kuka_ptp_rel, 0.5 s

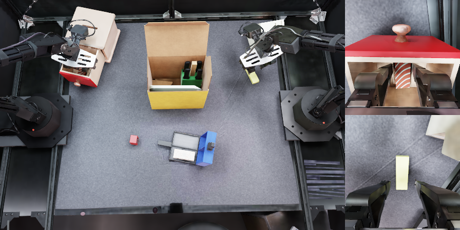R joints -44 -10 47 2 50 23, 171 -296 51, 0 -1 -100, 37 -93 1, 43. L joints 53 -14 55 4 43 -25, 194 345 38, 10 -3 -99, 25 97 -1, 34. Camera -285 9 1010, 29 0 -96, -2 -100 -1

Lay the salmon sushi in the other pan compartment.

R: GRIP(43.9)
L: PTP_REL {A1 0.08, A2 -6.15, A3 -4.57, A4 -0.54, A5 10.65, A6 0.86}
L: GRIP(0.0)
